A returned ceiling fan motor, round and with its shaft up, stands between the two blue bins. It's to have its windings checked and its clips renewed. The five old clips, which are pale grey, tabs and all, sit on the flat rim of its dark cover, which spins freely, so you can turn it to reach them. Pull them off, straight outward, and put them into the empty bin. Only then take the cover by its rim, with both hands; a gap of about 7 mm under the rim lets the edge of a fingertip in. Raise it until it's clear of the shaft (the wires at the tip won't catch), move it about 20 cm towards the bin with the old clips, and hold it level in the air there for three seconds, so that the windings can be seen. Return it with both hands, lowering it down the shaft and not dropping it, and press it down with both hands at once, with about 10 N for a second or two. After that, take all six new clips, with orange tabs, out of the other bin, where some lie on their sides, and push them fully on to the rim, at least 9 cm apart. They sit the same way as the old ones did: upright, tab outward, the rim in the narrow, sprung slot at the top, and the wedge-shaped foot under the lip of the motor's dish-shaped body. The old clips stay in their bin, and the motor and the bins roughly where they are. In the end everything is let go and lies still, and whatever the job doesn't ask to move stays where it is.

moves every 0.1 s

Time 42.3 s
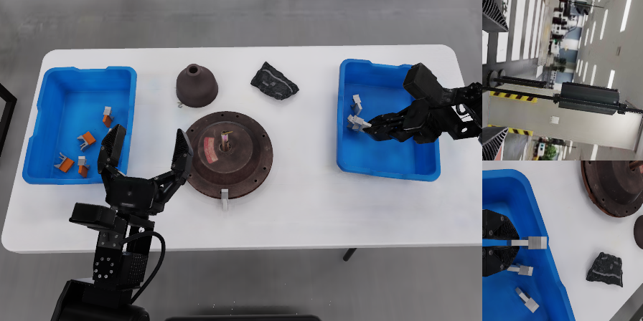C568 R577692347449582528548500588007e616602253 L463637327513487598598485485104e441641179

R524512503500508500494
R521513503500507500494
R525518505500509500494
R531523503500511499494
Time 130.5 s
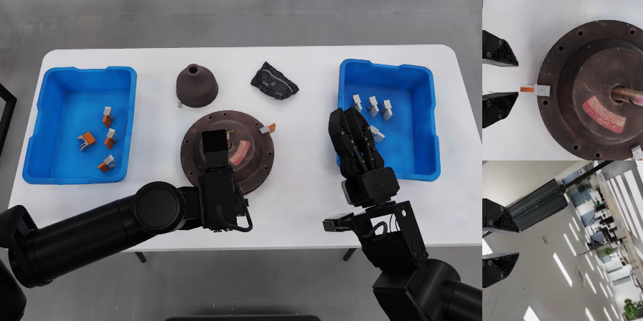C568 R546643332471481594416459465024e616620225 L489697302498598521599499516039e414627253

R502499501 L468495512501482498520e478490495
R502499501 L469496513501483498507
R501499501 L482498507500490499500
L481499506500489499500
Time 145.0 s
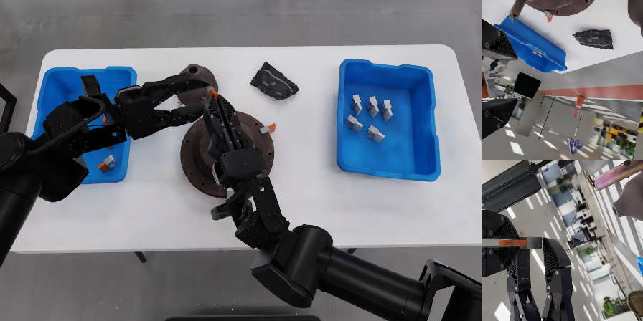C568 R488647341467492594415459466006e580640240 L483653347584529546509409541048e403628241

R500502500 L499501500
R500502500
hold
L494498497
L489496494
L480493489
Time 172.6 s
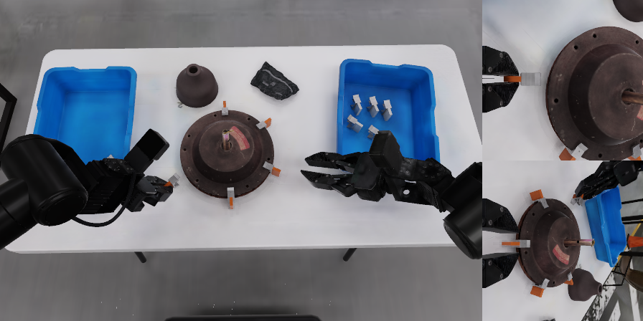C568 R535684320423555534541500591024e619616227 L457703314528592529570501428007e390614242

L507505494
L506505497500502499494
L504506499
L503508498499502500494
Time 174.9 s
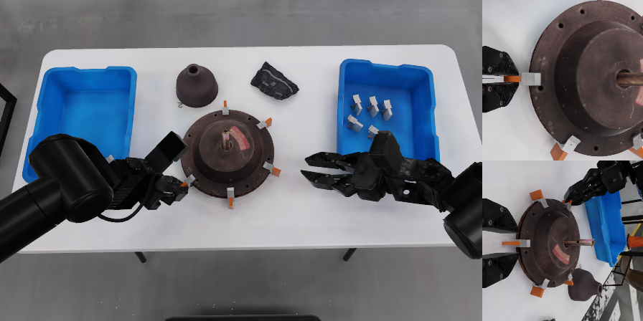C568 R535684320423555534541500591024e619616227 L465709316531591526565500424007e395617246

L505498505
L506498506
L503499503
L501499501
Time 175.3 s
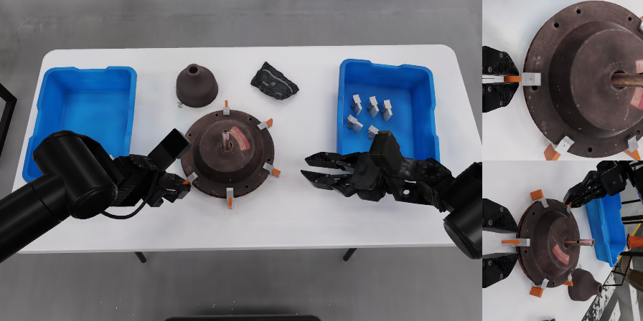C568 R535684320423555534541500591024e619616227 L466709317531591527565500424007e397618247

L501498501
L502498501
L502498501
L502499501
L502499501
L502499501
L500500500
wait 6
L501500497500498500494
L502499495500496500494
L508500489499490500494
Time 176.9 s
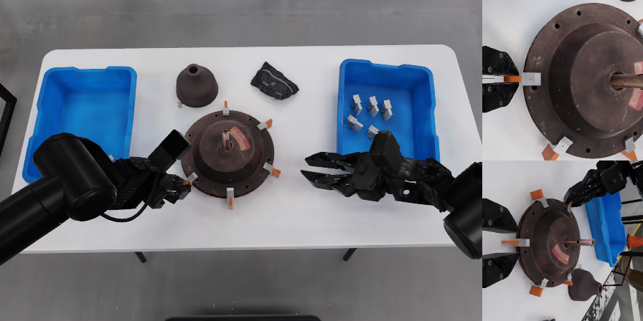C568 R535684320423555534541500591024e619616227 L467708317529591529569501428007e397620246

L513501485499484500494
L518501482499483499494
L519501483499483499494
L515501489499487500494
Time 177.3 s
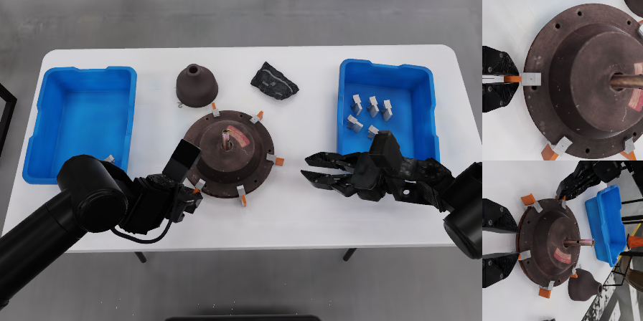C568 R535684320423555534541500591024e619616227 L474708311521591535584501446007e403628240

L511501494499492500494
L504500499500496500494
L501500502
L500500503
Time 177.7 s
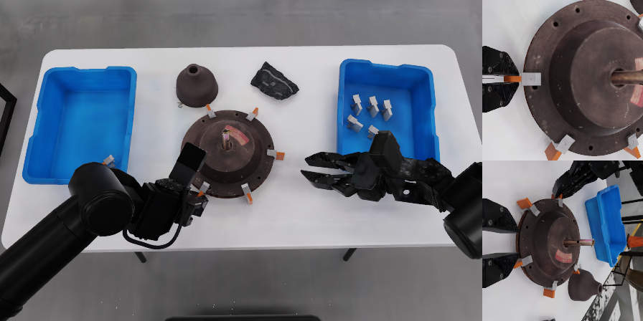C568 R535684320423555534541500591024e619616227 L476708310520592535587500451007e406631238

L500500503
L500499503500500500519
L500499502500500500519
L499499502500499500516
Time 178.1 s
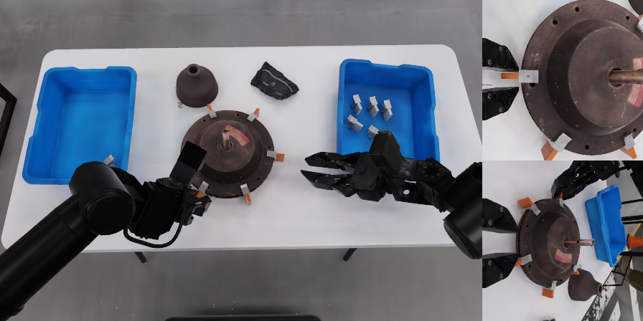C568 R535684320423555534541500591024e619616227 L476708310520591535587500451021e406631239

L498500501500499500506
hold
hold
hold
hold
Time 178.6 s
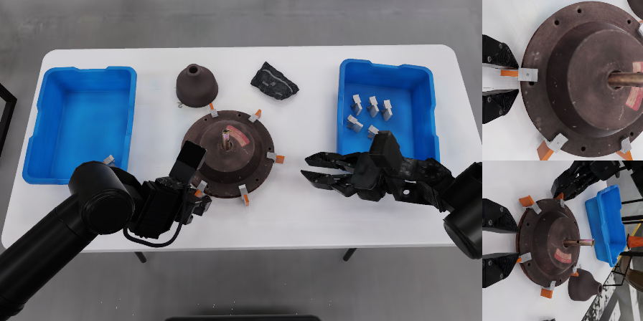C568 R535684320423555534541500591024e619616227 L476708311520591536587500451025e406631238

L497497496
L495493492
L490484489499501501500
L487476487
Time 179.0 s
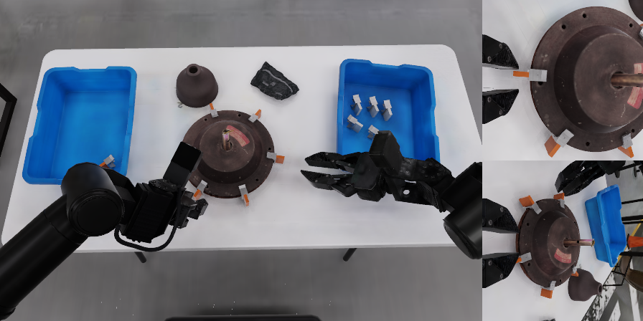C568 R535684320423555534541500591024e619616227 L473703307520592535587499451025e403630238

L477478500497504502500
L471485507494506502500
L468487515495504503500
L469490515494504503500
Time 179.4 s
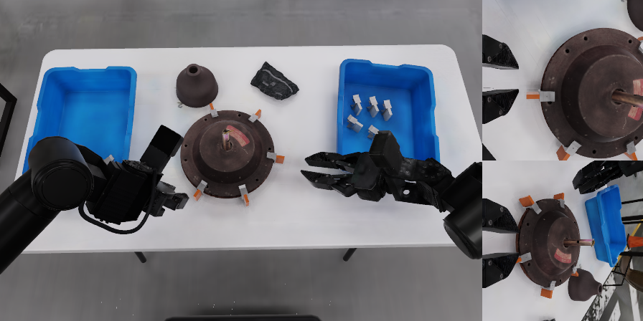C568 R535684320423555534541500591024e619616227 L463697309520595526584497445025e398623243

L468492515493505503500e488470526
L464491518493505504500e487465527
L463492517493506504500
L464492516493506504500
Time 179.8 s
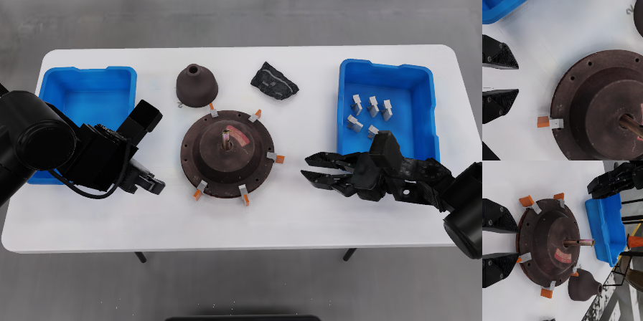C568 R535684320423555534541500591024e619616227 L450694315519597514579493439025e395611252

L464493515492505504500
L464495515492505504500e497466522
L463497515493505504500e499465521
L461498516493506504500
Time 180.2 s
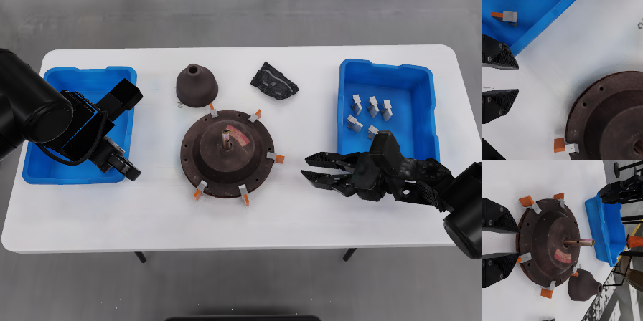C568 R535684320423555534541500591024e619616227 L437692322517599501573488433025e395599261

L462500515492506504500
L463501515492505504500
L463502514493505504500
L466506512494504504500
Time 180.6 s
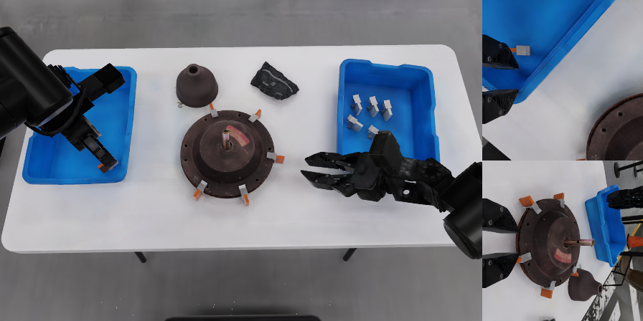C568 R535684320423555534541500591024e619616227 L425692327514599490568484429025e398592267

L472509509494503504500
L478510507495503503500
L481508506496502502500
L484506504497501502500
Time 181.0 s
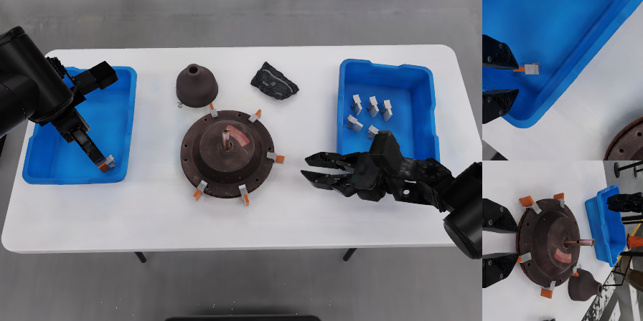C568 R535684320423555534541500591024e619616227 L416696330510598482565480427025e405593272

L489503503
L493505501
L495507500499500501500
L496509498
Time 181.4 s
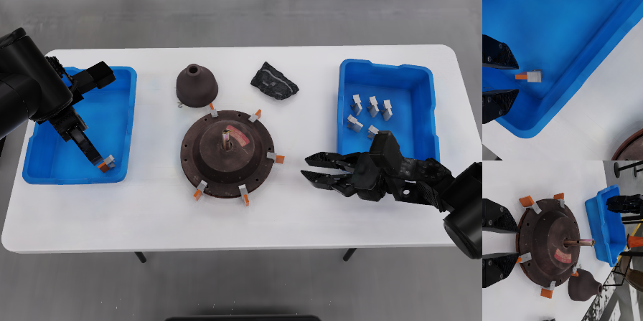C568 R535684320423555534541500591024e619616227 L414697331509598481565480426025e407594273

L496508498
L495508498499501501500
L496508498
L498505498
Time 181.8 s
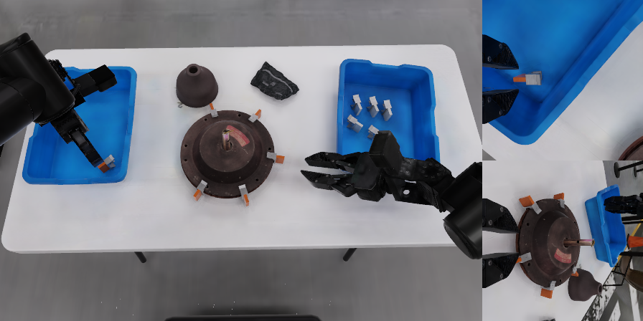C568 R535684320423555534541500591024e619616227 L413700331508598481564480426025e409595274

L498502498
L499501499
L498501499
L498501499
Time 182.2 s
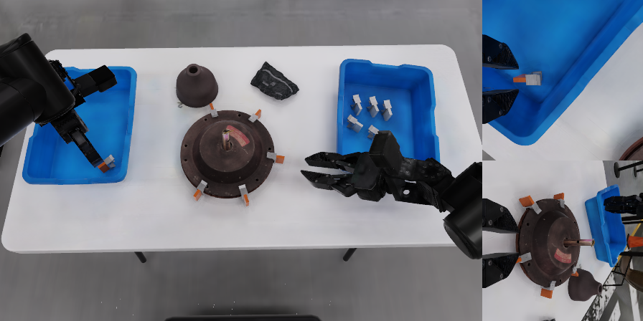C568 R535684320423555534541500591024e619616227 L413700331508598481564480426025e409595274

L498501498
L499501499
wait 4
L501507498500498500500
L501514496499496500500
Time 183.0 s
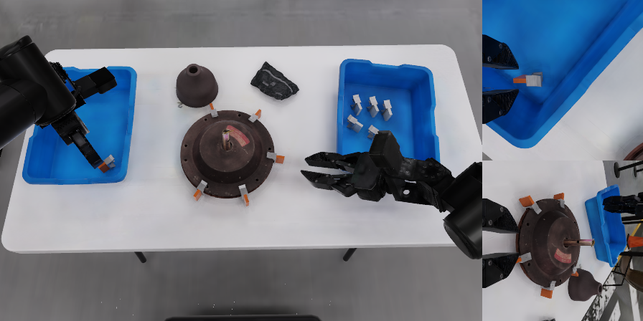C568 R535684320423555534541500591024e619616227 L413702331508598480565480427025e410597274

L501518495499496500500
L501519496500497500500
L501515497
L502510497
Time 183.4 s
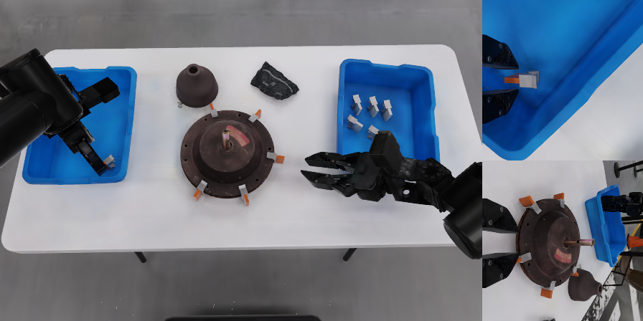C568 R535684320423555534541500591024e619616227 L413709329509598480568479429025e413601274

L501504500500499500475
L501501500500499499475
L501500501501500499484
L500500500500500500494
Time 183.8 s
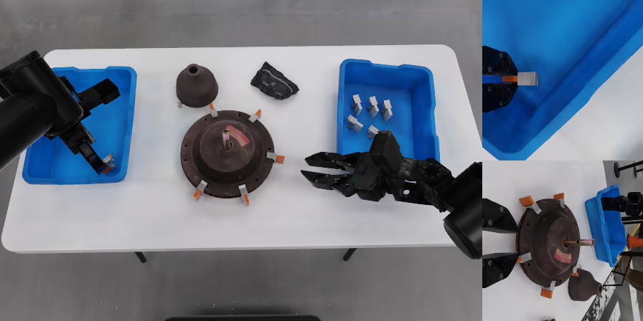C568 R535684320423555534541500591024e619616227 L414710329509598480568479430007e413601274

L501500500500500500494
L501500500500500500494
L500492502
L500485503
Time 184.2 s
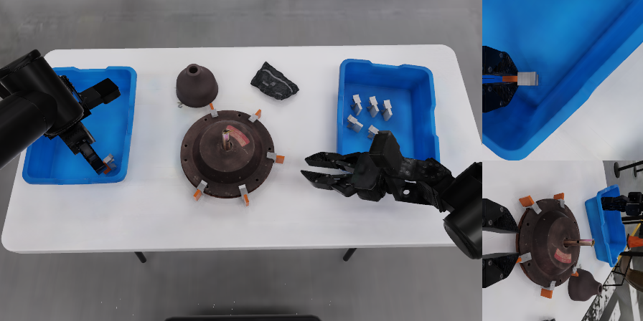C568 R535684320423555534541500591024e619616227 L414708329509598480568479430007e412599274

L504467506502506500494
L509454507503512501494
L516446510505517501494
L521445509505519501494
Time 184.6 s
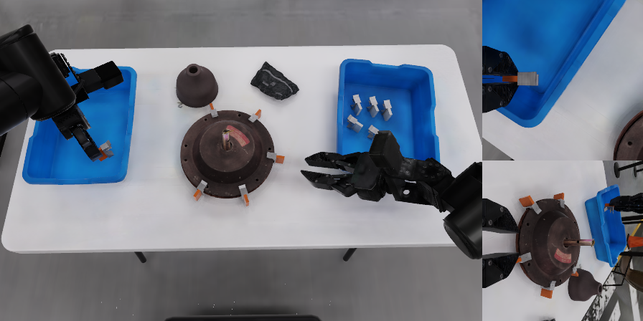C568 R535684320423555534541500591024e619616227 L418690331504598483555483418007e404589273

L526460510504518501494
L531476512504516501494
L528487509503513501494e507497505
L529494511503512501494e511502507
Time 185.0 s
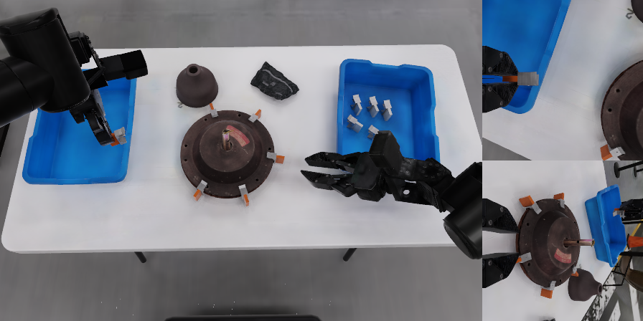C568 R535684320423555534541500591025e619616227 L427681335500599487538488408007e404584274

L534501511503512500494
L537504511502513500494
L520502506501508501494
L512513504502508501494
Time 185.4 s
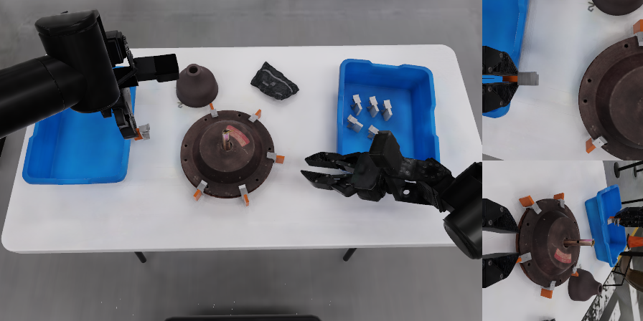C568 R535684320423555534541500591025e619616227 L440682340497600492522492403007e411585278

L513525507503511501494
L518530505502512501494
L513531504502511502494
L509529504502510502494
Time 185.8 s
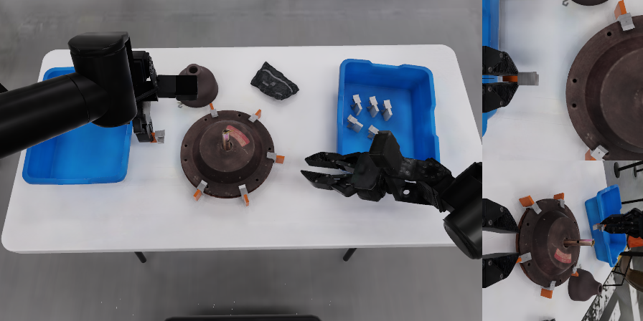C568 R535684320423555534541500591025e619616227 L446694343495600497505497400007e416591279

L507526501501508501494
L505521502501506501494
L503517502501505501494
L503513501501504500494
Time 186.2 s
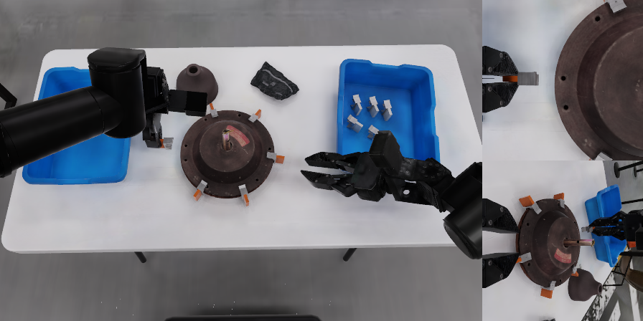C568 R535684320423555534541500591025e619616227 L449702343494600499496498400007e420595279

L502510501501503500494
L502509500501503501494
L502508500
L501508500500502500494
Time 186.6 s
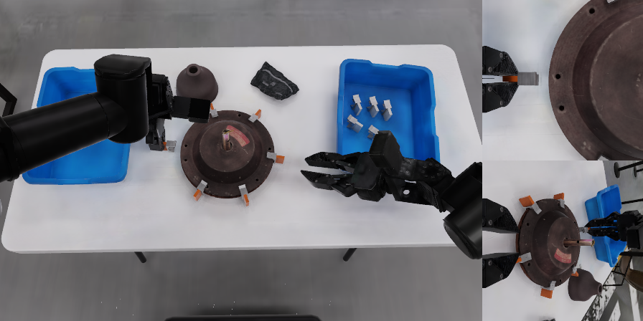C568 R535684320423555534541500591025e619616227 L450705343494600500492499400007e421597279

L501507501500503500494
L501507500501503501494
L501504500
L500502499
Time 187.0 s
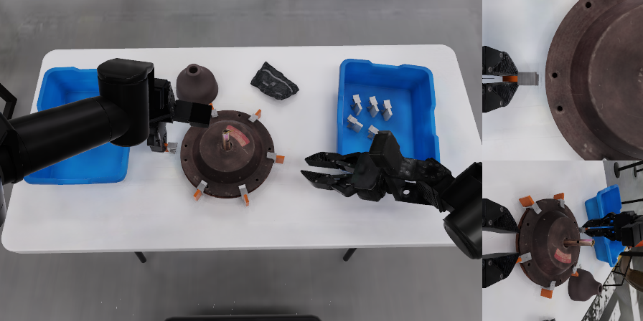C568 R535684320423555534541500591025e619616227 L450707343493600501489500401007e422598279

hold
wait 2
L503500501
L505500502
L506500502
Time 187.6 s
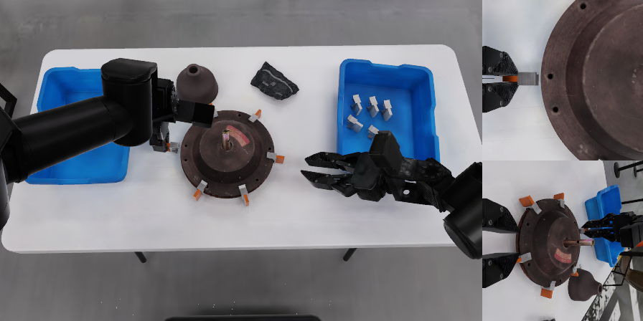C568 R535684320423555534541500591025e619616227 L452707344493600501488500401007e423598279

L506499501
L505499500
L505499499
L507499499
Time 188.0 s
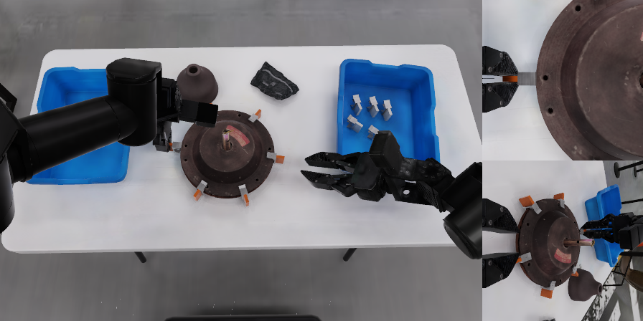C568 R535684320423555534541500591025e619616227 L453707344493600501489500401007e424598280

L508500499
L507499499
L507499499
L507499499
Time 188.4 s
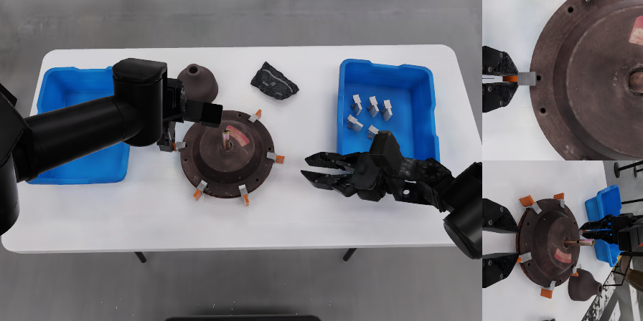C568 R535684320423555534541500591025e619616227 L456707344492600501489501401007e426598280

L508499499
L509499498
L508499498
L504500499
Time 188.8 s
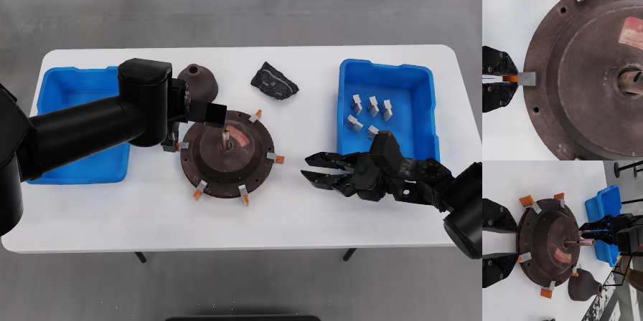C568 R535684320423555534541500591025e619616227 L457707344492600501489501401007e427599280

L502500499
L502500499
L502499499
L502500499
L502500499
L502500500
L500500500
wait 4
L500500500500500500519
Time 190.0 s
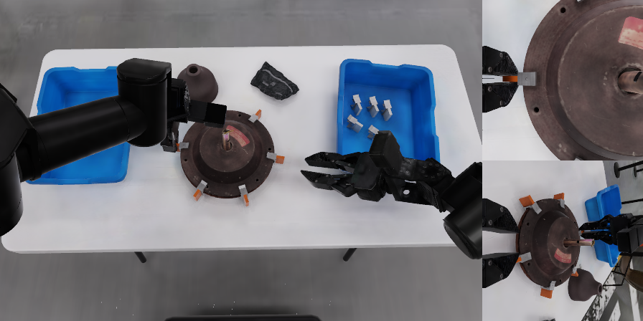C568 R535684320423555534541500591025e619616227 L458707343493600501489500401008e426599280

L500500500500500500519
L499500500500500501516
L498500500500500501506
L498500501
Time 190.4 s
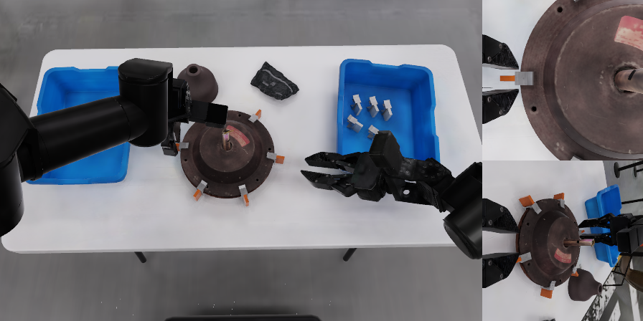C568 R535684320423555534541500591025e619616227 L458707343493600501488500401025e427599280

L497500501
L498500501
hold
L496497501
